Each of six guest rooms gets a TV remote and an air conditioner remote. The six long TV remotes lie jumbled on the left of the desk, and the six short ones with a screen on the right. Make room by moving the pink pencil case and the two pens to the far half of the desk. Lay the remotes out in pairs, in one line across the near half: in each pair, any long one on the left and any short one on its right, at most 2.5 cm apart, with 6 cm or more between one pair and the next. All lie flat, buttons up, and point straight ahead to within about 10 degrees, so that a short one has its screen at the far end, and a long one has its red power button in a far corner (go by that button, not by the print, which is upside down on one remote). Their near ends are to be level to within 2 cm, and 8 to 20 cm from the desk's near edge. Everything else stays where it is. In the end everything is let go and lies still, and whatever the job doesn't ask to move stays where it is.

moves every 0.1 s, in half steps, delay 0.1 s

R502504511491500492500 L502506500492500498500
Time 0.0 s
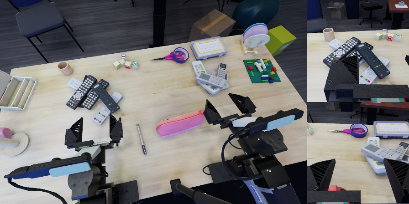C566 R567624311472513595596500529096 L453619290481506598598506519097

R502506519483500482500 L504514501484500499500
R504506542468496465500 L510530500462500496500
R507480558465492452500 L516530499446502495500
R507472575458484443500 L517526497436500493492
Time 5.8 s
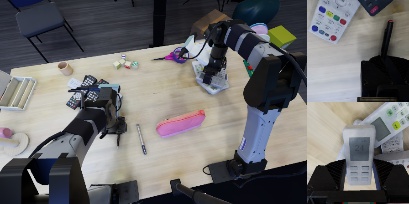C566 R572651349514599491550501587050 L463665287499600498600501501012

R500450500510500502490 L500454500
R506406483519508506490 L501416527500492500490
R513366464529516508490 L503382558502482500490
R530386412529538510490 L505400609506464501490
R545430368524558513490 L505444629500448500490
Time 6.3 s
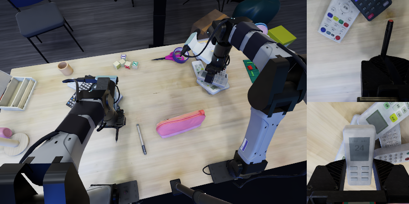C566 R574641345513599498555495584050 L463651299499600504600500507000

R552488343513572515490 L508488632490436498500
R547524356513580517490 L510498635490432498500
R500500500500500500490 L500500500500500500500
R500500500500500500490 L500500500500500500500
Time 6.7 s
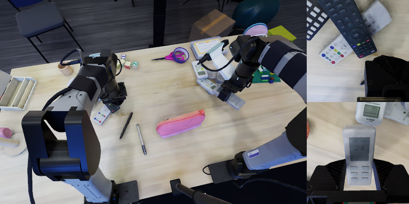C566 R586642318510599489578499563050 L463653321500600503595500530000

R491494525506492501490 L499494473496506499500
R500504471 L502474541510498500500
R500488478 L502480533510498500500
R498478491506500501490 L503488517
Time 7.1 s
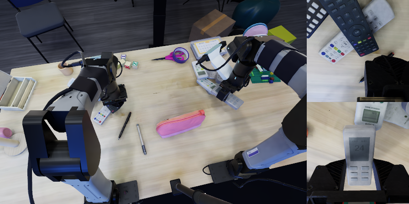C566 R584645323511599489575499566050 L464653316500600499596501527000

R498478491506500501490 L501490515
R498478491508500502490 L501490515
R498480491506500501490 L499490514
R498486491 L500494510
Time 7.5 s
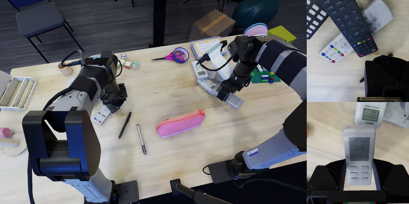C566 R584642322510599492575497566050 L464653317500600501596500527000

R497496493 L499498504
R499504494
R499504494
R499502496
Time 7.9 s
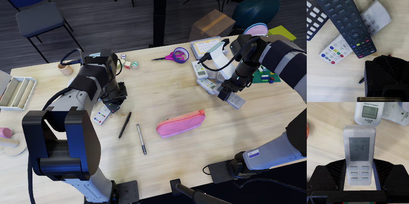C566 R584642322510599493575497566050 L464652318500600501596500528000

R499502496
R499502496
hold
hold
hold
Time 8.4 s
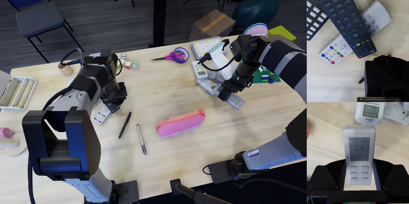C566 R584642322510599493575497566050 L464652318500600501596500528000

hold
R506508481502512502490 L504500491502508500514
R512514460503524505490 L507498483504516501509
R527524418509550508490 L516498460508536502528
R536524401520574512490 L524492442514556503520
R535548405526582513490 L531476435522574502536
